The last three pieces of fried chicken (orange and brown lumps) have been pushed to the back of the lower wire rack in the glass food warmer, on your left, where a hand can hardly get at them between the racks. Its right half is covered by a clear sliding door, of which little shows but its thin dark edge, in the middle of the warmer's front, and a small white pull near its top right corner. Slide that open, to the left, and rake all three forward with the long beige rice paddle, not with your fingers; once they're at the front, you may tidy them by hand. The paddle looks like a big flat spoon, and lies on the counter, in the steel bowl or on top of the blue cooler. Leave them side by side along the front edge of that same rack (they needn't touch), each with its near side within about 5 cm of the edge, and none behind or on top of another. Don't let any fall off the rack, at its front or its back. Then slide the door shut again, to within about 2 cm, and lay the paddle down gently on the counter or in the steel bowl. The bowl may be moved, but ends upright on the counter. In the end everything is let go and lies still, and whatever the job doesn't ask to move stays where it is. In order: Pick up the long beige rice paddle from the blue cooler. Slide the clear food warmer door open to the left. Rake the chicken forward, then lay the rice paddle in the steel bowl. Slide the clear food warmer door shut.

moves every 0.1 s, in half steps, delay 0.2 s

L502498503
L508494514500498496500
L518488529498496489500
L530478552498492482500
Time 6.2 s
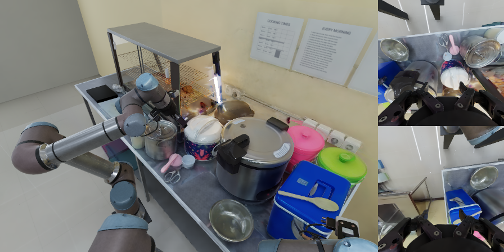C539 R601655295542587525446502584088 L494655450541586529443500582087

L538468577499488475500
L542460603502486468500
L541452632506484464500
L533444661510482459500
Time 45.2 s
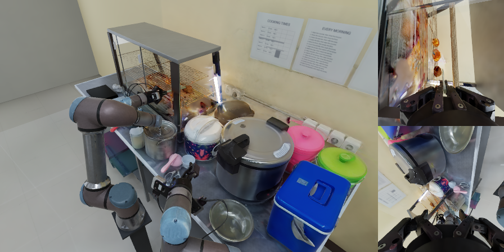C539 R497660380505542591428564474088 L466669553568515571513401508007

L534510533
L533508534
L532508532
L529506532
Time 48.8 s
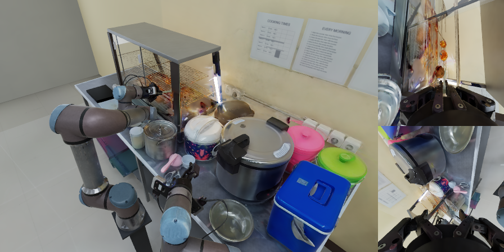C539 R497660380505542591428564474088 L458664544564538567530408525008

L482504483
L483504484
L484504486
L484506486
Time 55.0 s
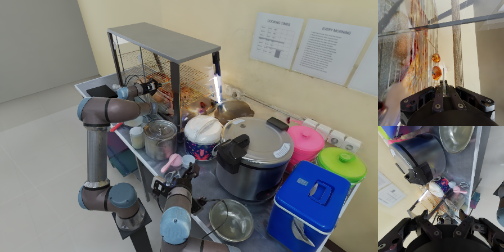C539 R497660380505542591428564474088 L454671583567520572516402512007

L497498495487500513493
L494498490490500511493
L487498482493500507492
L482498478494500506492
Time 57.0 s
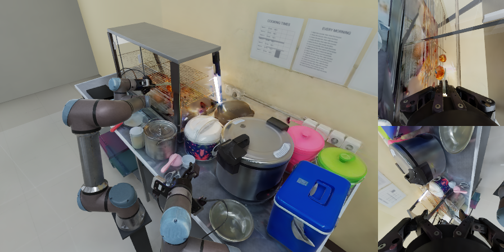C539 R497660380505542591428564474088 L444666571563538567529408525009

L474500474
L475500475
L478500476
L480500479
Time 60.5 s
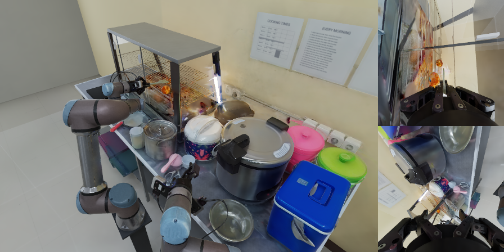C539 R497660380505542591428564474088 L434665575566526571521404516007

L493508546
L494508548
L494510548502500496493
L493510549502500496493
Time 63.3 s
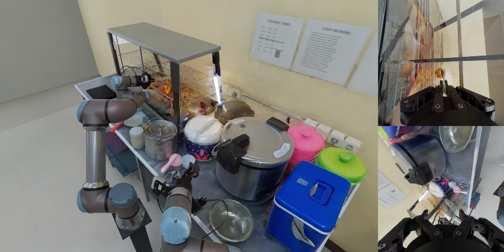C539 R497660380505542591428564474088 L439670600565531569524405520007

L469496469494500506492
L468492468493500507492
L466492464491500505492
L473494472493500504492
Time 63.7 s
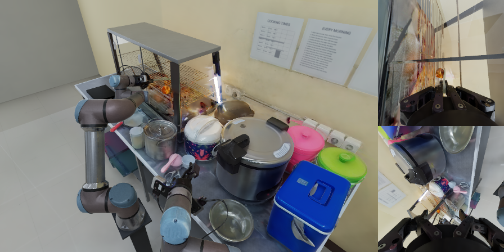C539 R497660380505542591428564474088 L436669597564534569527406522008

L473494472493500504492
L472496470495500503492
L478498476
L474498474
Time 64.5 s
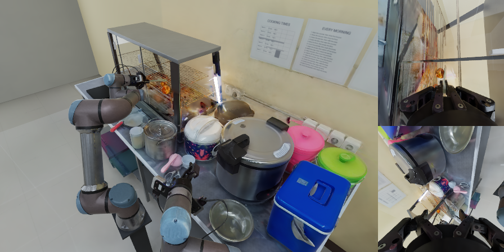C539 R497660380505542591428564474088 L430667590563538567529408525008

L473502472
L474502474
L477502474
L477504474
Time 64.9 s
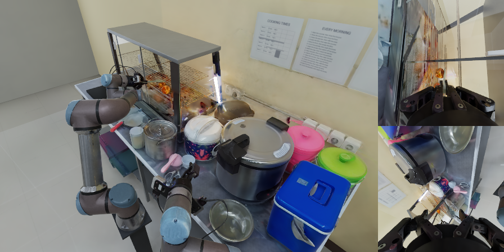C539 R497660380505542591428564474088 L426667587563539567530408525008

L478504476
L479504478
L480504479
L481502481
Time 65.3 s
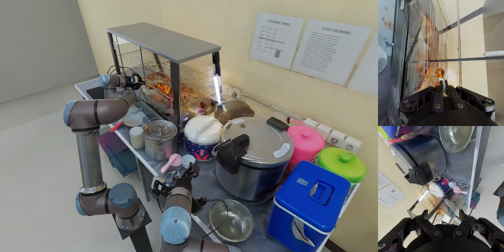C539 R497660380505542591428564474088 L424667584563539567530408525008

L482502483
L483502484
L486502485
L487502487
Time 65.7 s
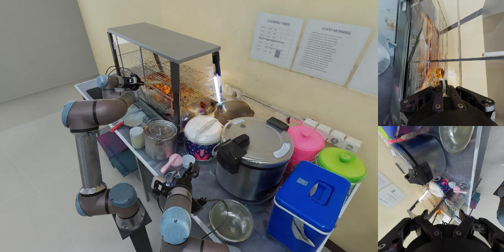C539 R497660380505542591428564474088 L422667582563539567530408525008

L488502488
L492502491
L494496494505498497492
L497490495509498492492
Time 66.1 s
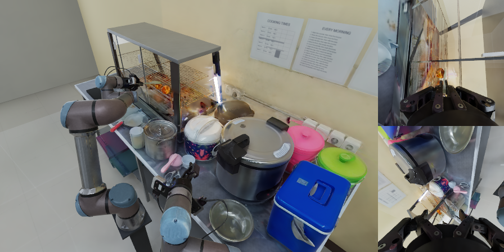C539 R497660380505542591428564474088 L420667580563539567530408525008

L498484497513498487492
L499480498515500486492
L500484500512500488493
L500490500509500492493
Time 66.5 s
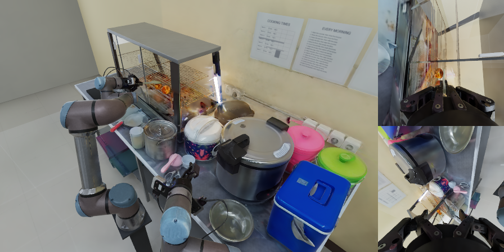C539 R497660380505542591428564474088 L420666580564535569527406523007

L500494500504500495493
hold
hold
hold
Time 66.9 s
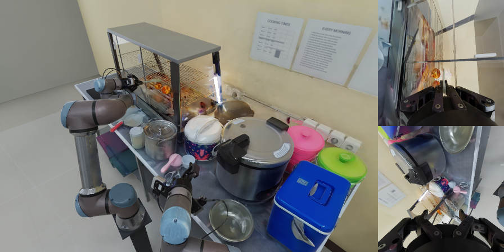C539 R497660380505542591428564474088 L420664580565529570523405519007

hold
L500498496
L499486484499502503493
L498472466499502506493
L497452438496504509493
L497432411494506513493
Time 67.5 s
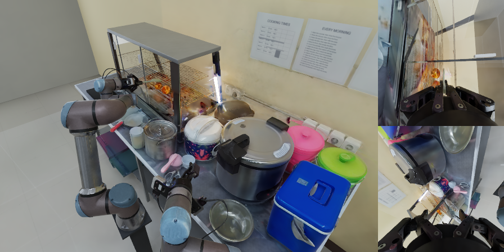C539 R497660380505542591428564474088 L420664580565529570523405519007

L497420380492506514493
L497410349490508518493
L499408320488510519493
L504410289486512520493
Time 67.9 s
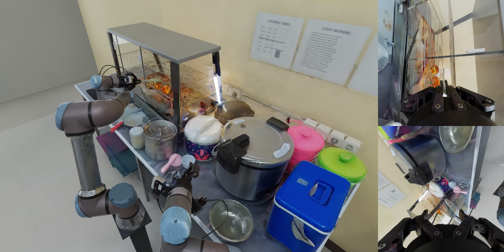C539 R497660380505542591428564474088 L420657570565534568528406520007

L508418260485516521493
L508440307489512516493
L511452289489514516493
L516466270489516516493
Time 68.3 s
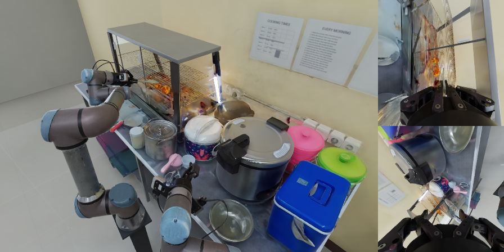C539 R497660380505542591428564474088 L420646547565543563536410524007

L521478236487518517493
L518488285490514513493
L522502268490516513493
L526518256488518515493
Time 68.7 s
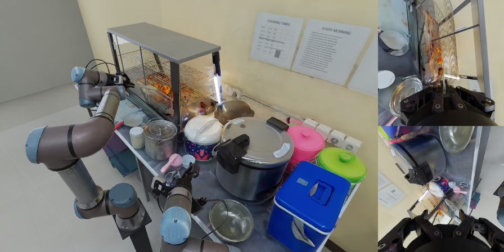C539 R497660380505542591428564474088 L421641521566550556544414526007

L531534234488520515493
L526532287490516511493
L529544283489516509493
L530554285491518508493
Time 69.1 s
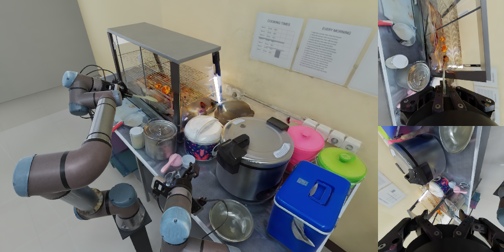C539 R497660380505542591428564474088 L424642492566556549550418526007

L533564278491518508493
L535572281491518508493
L535574298490518506493
L530572324491516505493
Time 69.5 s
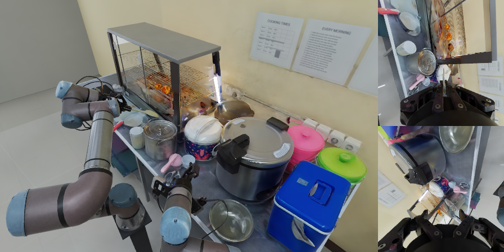C539 R497660380505542591428564474088 L428648463567561541556421526007

L525562358493512504493
L519548397495510503493
L511532434497506502493
L507520463
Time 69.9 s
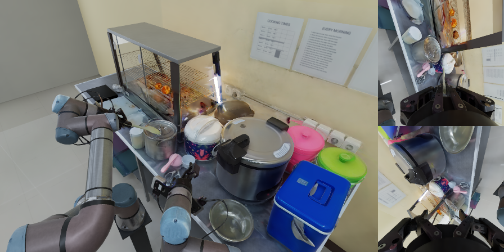C539 R497660380505542591428564474088 L431656443568564535559423525007

L504512479
L503506489
L500504493
L500504496
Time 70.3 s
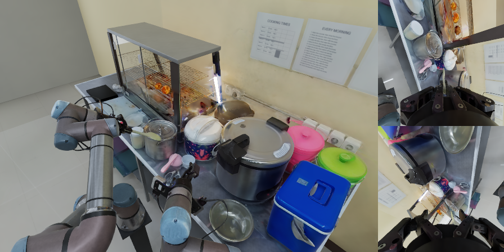C539 R497660380505542591428564474088 L432658439569564534560424525007

hold
hold
hold
hold
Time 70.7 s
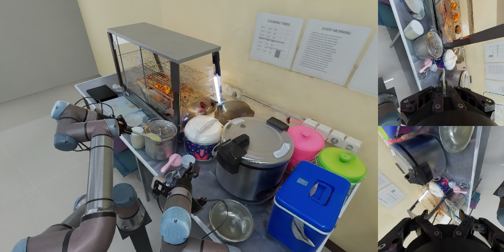C539 R497660380505542591428564474088 L432659438569565533560424524007

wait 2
L503500505
L510504513500506500493
L522512529500512500493
L539522544500520500493
L561534561500526500493
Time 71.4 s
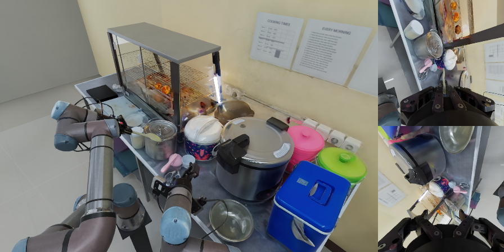C539 R497660380505542591428564474088 L433659439569565533560424524007

L584546572500534500493
L614558578500540500493
L643570576502548499493
L675582566502554499493
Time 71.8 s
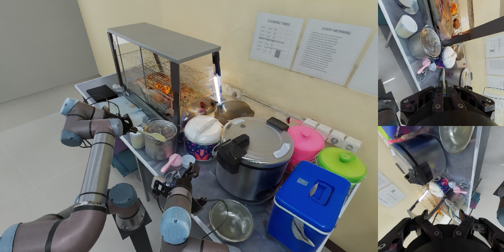C539 R497660380505542591428564474088 L439662445572565526562424518007

L704592549502558499493
L728600524501562497493
L749608493501564497493
L695584481499550498493
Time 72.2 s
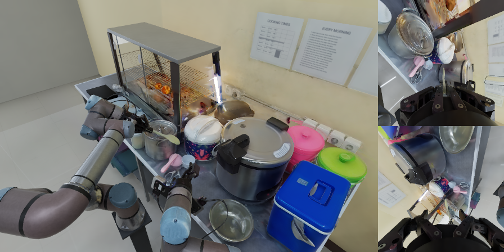C539 R497660380505542591428564474088 L458671454576564511564424504007

L702588451499552498493
L706590418501552497493
L718600385500558496493
L671580397500546496493
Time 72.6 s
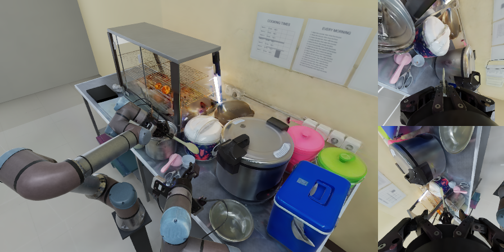C539 R497660380505542591428564474088 L487684452577564491562423487007

L669584370498548497493
L658584344498550497493
L654588316497552495493
L618570348498542497493
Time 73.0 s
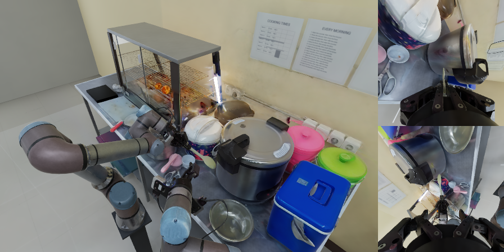C539 R497660380505542591428564474088 L509695438574562475557422475007

L602568334497542495493
L585566328496540498493
L574564318495542496493
L560562320496540498493
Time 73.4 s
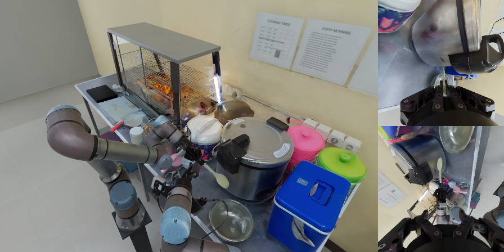C539 R497660380505542591428564474088 L524704418569561460550421465007

L546554333496536498493
L532544361496530498493
L519532397496522498493
L510520433499514498493
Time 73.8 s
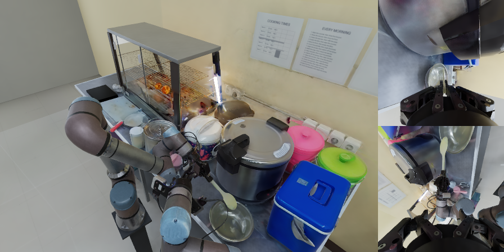C539 R497660380505542591428564474088 L531710400563559450544420460007

L506512461499508498493
L504506479
L503504489
L501502494
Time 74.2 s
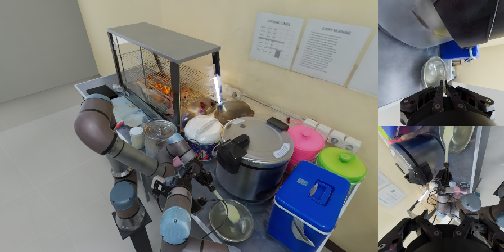C539 R497660380505542591428564474088 L532713390560558445540419457007

hold
hold
hold
hold
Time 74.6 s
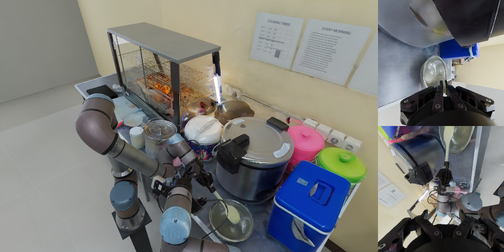C539 R497660380505542591428564474088 L533713389560558445540419457007

hold
L500512500
L500524500501500502493
L498534501
L498542501
L498546501502500503493
L500548500
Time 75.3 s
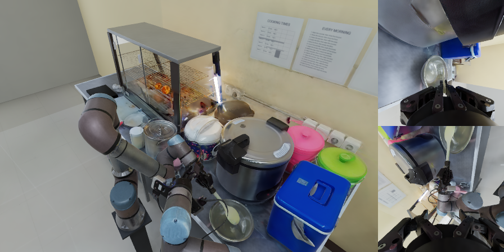C539 R497660380505542591428564474088 L533716389559558445540419457007

L500550500
L500548500
L500548500503500501493
L500548500
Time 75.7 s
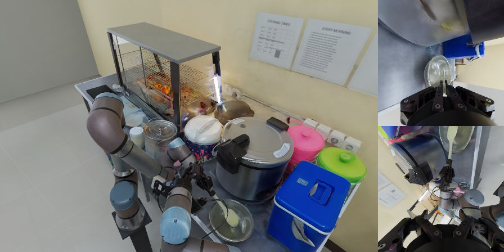C539 R497660380505542591428564474088 L533722389559560445541420457007

L500548500504500502493
L500548500
L500540500
L498534501
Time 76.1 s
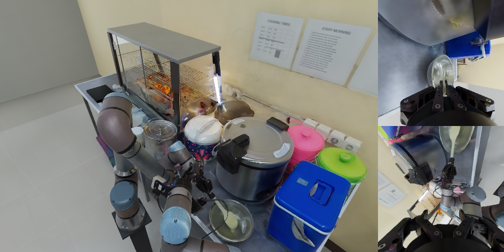C539 R497660380505542591428564474088 L533727389558560446541420456007

L498528501
L500524500
L501518502500500500529
L501512502500500500529
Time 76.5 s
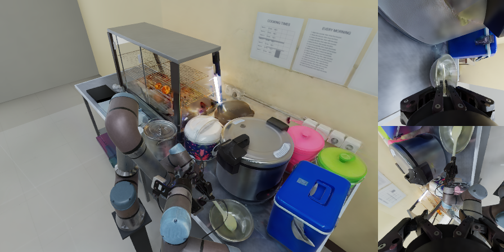C539 R497660380505542591428564474088 L533731389558561446542421455007

L501506502500500500529
L500504500500500500529
L500502500500500500519
hold
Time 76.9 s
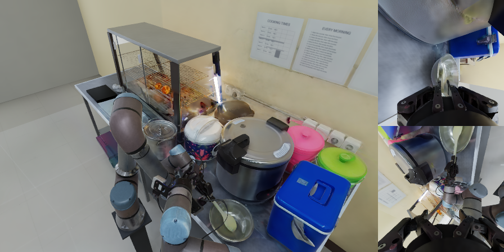C539 R497660380505542591428564474088 L533733389558561446542421455032

hold
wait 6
L493492507
L485484514
L479476520
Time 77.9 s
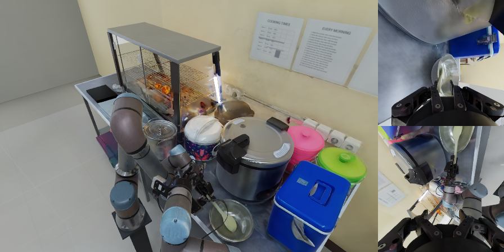C539 R497660380505542591428564474088 L533733389558561446542421455036

L474472523
L472470524
L471468525
L478476521
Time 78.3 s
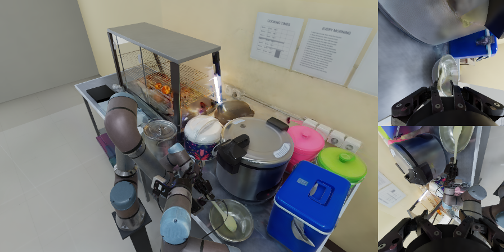C539 R497660380505542591428564474088 L531731391558561446542421455036

L478474518
L480472513
L479466508
L480462503
